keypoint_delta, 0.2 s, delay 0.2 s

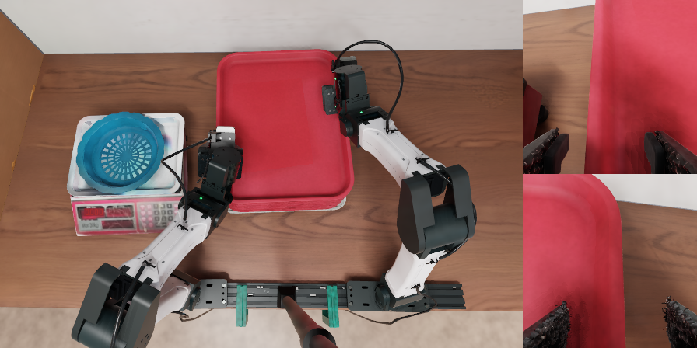R 199 773 493, 8 64 77, 98 -17 4, 54. L -120 769 329, -9 52 85, 99 16 0, 46. Camera 916, -2 95 31, 100 2 0

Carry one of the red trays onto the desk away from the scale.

R501508501506504495497504495 L496505497497504501489500497
